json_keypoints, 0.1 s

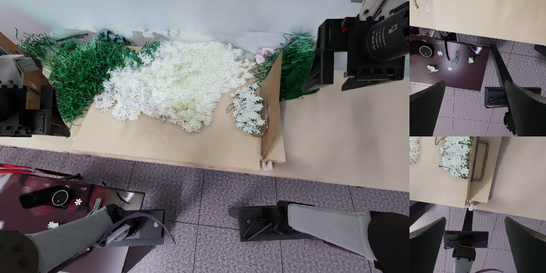R 279 -271 319, 48 1 -88, 3 -100 0, 87. L 223 373 231, 35 2 -93, 0 -100 -2, 87. Camera 52 2 564, 41 -3 -91, -3 -100 2
{"right": {"points": [221.1, -272.4, 424.0, 277.1, -217.3, 318.7, 280.2, -324.2, 318.7]}, "left": {"points": [180.8, 370.0, 343.2, 223.6, 319.4, 229.8, 223.2, 426.4, 232.4]}}

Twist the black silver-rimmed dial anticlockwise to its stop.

{"left": {"points": [155.9, 421.3, 302.3, 188.9, 369.8, 186.0, 203.5, 475.6, 192.5]}}
